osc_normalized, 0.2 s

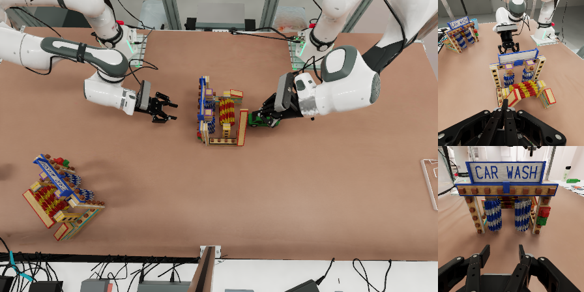R 396 -179 99, 0 87 -50, 100 0 0, 60. L 487 155 267, -16 -70 -69, -97 24 -2, 0. Camera 839 24 935, -32 0 -95, -1 100 0

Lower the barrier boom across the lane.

[0.000, 0.000, 0.000, 0.000, 0.000, 0.000, -0.36, -0.011, -0.020, -0.031, 0.000, 0.005, -0.002, 0.99]
